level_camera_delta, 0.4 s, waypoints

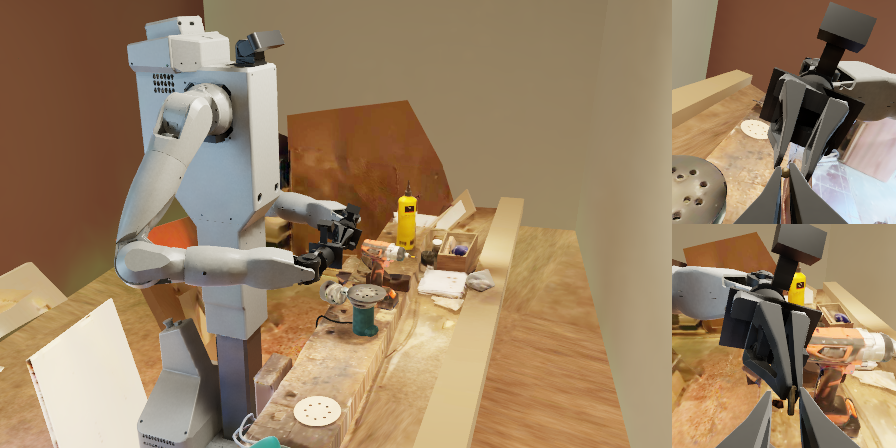R 0 686 1683, 35 7 93, 94 1 -35, 18. L 11 688 1706, -15 1 -99, -93 -33 14, 5. Camera 944, 0 34 94, 100 0 0

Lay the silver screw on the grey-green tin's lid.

R496502480500500500539 L500499519499500499495
